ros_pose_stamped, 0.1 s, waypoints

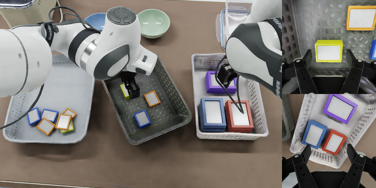R 453 -237 170, 0 0 -100, 47 -88 0, 77. L 484 85 30, 0 0 -100, -88 -47 0, 70. Camera 11 -2 858, 48 4 -88, 8 -100 -1
right_pose: {position: {x: 0.4533, y: -0.2375, z: 0.1699}, orientation: {x: 0.970, y: 0.244, z: -0.001, w: 0.002}}
right_gripper: {position: 0.0769}
left_pose: {position: {x: 0.4840, y: 0.0852, z: 0.0304}, orientation: {x: -0.856, y: 0.516, z: 0.000, w: 0.002}}
left_gripper: {position: 0.0699}

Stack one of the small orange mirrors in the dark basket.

right_pose: {position: {x: 0.4533, y: -0.2376, z: 0.1698}, orientation: {x: 0.970, y: 0.241, z: -0.002, w: 0.002}}
left_pose: {position: {x: 0.4839, y: 0.0868, z: 0.0565}, orientation: {x: -0.856, y: 0.516, z: -0.001, w: -0.001}}
left_gripper: {position: 0.0718}
